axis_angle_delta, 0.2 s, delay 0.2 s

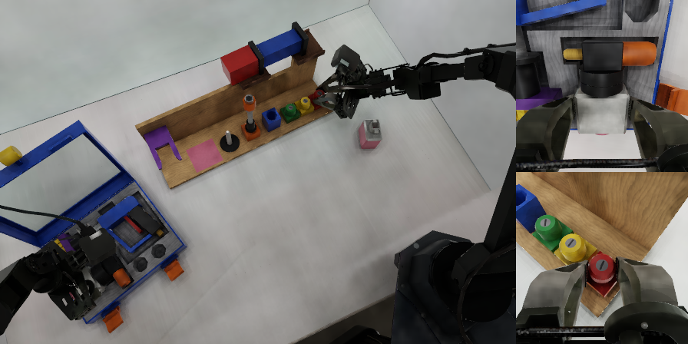R 490 -360 41, 59 46 -67, 60 -80 -2, 28. L 361 308 44, 0 0 -100, -99 -16 0, 58. Camera 153 15 763, 31 -17 -94, -51 -86 -1

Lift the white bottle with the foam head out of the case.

right position: 0.1 0.1 -0.1; rotation: 0.03 0.71 0.70 0.7; gripper: 4.2
left position: 0.0 0.0 0.0; rotation: 0.76 -0.11 -0.64 0.2; gripper: 1.6
